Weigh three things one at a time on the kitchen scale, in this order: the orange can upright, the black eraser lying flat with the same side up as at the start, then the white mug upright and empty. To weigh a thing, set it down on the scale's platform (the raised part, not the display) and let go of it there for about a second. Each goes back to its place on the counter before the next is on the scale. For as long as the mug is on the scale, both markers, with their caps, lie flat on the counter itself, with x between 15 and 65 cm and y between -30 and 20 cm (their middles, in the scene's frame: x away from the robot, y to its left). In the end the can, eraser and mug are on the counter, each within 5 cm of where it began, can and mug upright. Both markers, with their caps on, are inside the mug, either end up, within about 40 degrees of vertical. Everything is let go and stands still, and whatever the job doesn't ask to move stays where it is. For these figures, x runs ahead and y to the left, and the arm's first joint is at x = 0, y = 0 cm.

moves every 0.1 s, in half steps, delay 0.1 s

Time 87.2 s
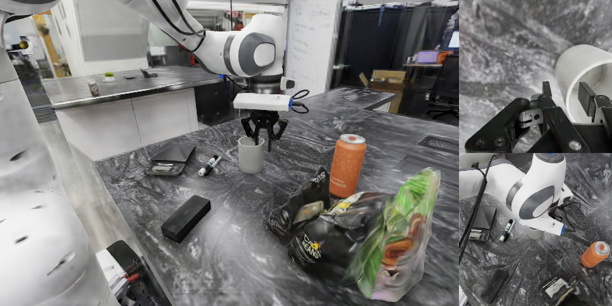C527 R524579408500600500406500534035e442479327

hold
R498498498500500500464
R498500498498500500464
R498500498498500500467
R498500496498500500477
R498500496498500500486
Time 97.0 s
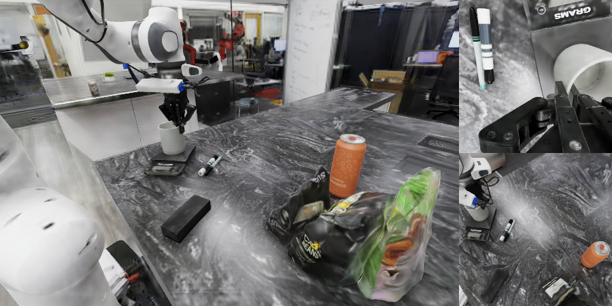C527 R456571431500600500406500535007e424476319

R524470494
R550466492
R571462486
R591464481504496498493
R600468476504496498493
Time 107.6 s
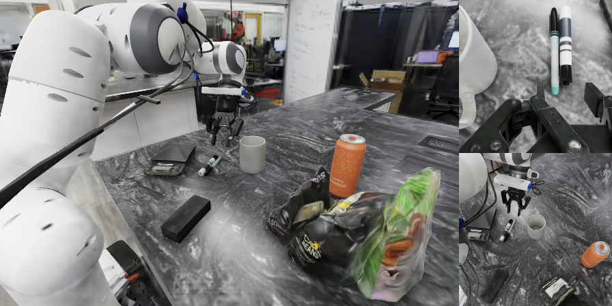C527 R489585430480583448406499534049e455500362

R492494503
R494498504
R498500502
hold
hold
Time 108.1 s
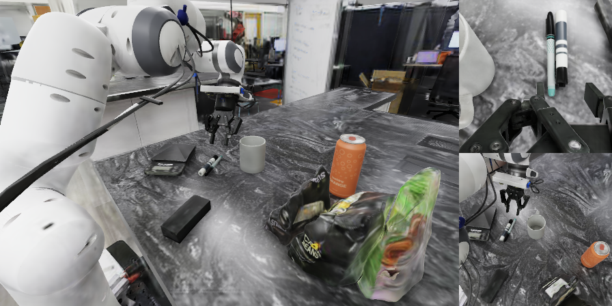C527 R488584431480582446406499534049e455501363

hold
hold
R497512490
R493522483
R488534475
R486542469500502500500
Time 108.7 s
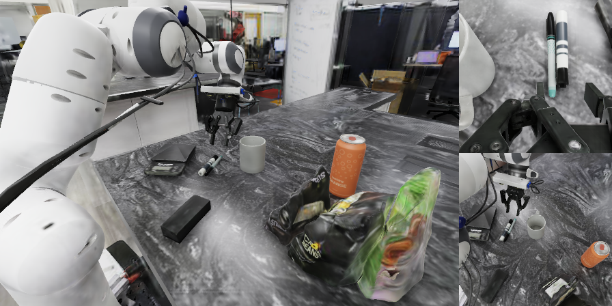C527 R487585430480581445406499534049e455501363

R488544471
R488538473
R490530475506502498500
R490522477508502497500
R490518477508502497500
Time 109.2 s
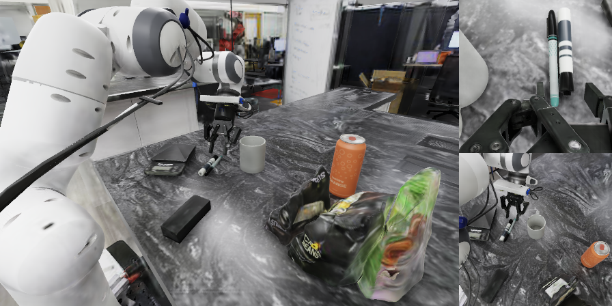C527 R486592426479580444406500535049e455501362

R490516475508502497500
R488516475508502497500
R490514479508502499500
R490510481506500500500
R493506485506502500500
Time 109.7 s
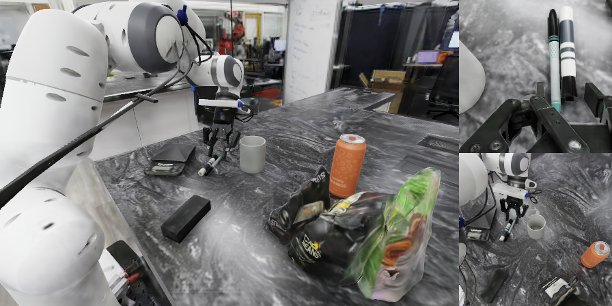C527 R485594425480580444406501535049e455499361

R493506489508502499500
R495504488508502499500
R495504488508502499500
R493504489508502499500
R493504489508502499500
R493504491508502499500
R493504491508502499500
R493504491506502500500
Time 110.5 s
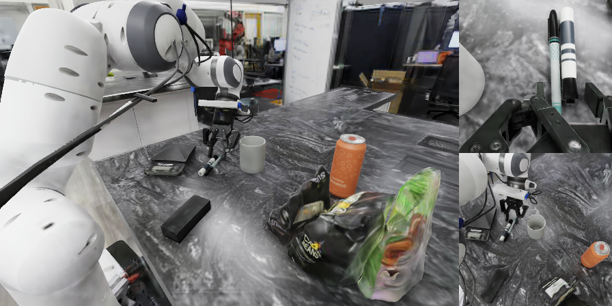C527 R485594424480580444406501535049e454499361

R493504491506502500500
R493504491506502500500
R493504491506500500500
R493504491506500500500
R493502489506500500500
R493504489
R493504489
R493506489
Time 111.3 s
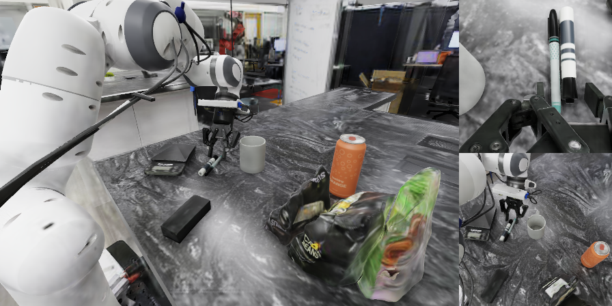C527 R485594424480581445406501535049e454498360

R493506489
R493506489
R495504490
R495506490
R495504492
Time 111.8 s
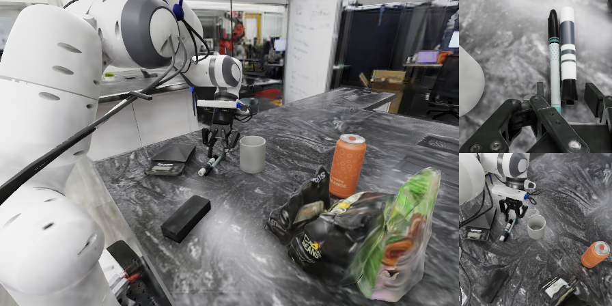C527 R485594424481582445406501535049e453497359

R496504494
R496502496
R496502496
R496502496502502502460
R496502496502502502460
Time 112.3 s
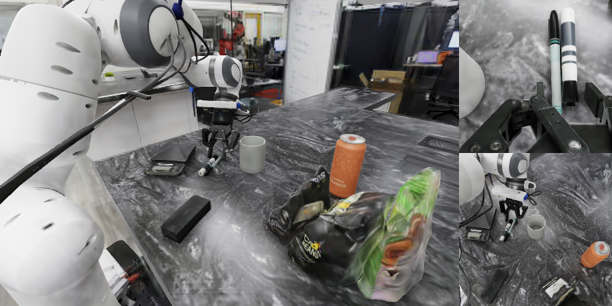C527 R485594423481582445406501535045e453497359

R496502496502502502460
R494502496502502502464
R494504496502502502473
R494504496500500504474
R494504496500500504474
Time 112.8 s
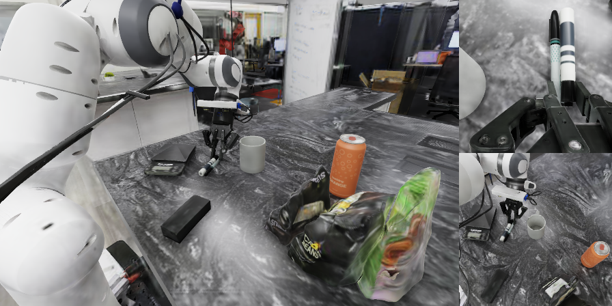C527 R485594423481582446406501535026e453496358

R494504498500500504474
R494504498
R494504498
R494504498
R494504498
R494484498502500502490
R494466498504500502490
R496434496516500497490
R498404494525498492490
R503386490537498487490
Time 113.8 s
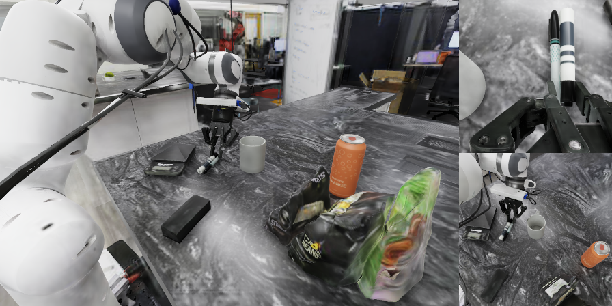C527 R485589424480585450407500537026e451493354

R505380486545498482490
R508388479549496482490
R510400477549496480490
R514412475549496480490
R518420476549496480490
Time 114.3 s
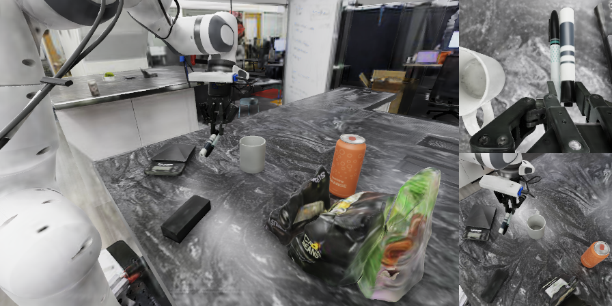C527 R488568424491597477407500537026e440481335

R524426478549496480490
R530428480549496480490
R537430481549494480490
R541430481551494480490
R549434482551494480490
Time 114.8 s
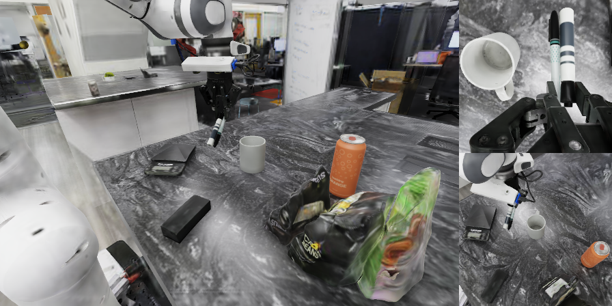C527 R493556423502600505407500538026e429476318

R555436482549494480490
R565440483549494480490
R573444486548494478490
R555462490533494483490
R559476491529494486490
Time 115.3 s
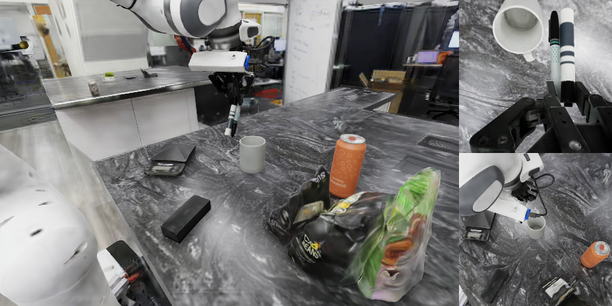C527 R507544420514591538408498538026e421476304

R568480497529494486490
R568492501527494486490
R562504499521494488490
R536520503513492491490
R515532511507492493490
